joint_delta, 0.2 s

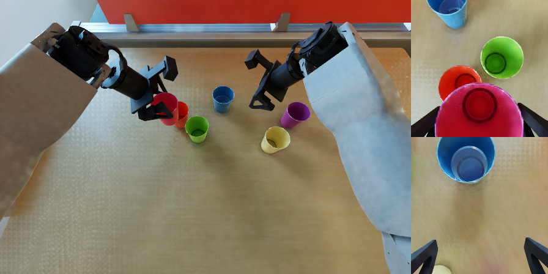R joints -32 -7 18 66 50 -39 78, 716 -83 127, 18 35 -92, 89 -45 0, 89. L joints 31 37 -34 -83 -11 33 73, 643 189 170, 13 -47 -87, -96 -26 0, 75. Torso joints -220. Base. Camera 386 67 549, 39 2 -92, 3 -100 -1

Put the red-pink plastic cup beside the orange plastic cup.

R495520488484527502498501 L504505509517499471516489 B500500500
